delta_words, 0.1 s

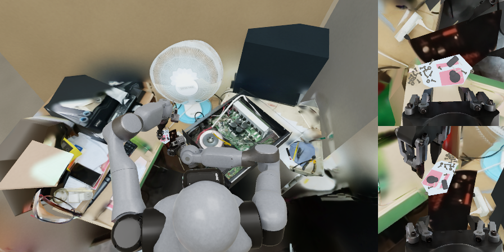R -99 1268 622, -33 78 53, 87 3 49, 70. L -185 1245 692, -17 99 2, -6 1 -100, 48. Camera 1257, 0 85 52, 100 1 0

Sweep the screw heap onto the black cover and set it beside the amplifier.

R right 0 tipaway 0 close 15 L right 17 down 2 near 7 tipaway 0 close 1
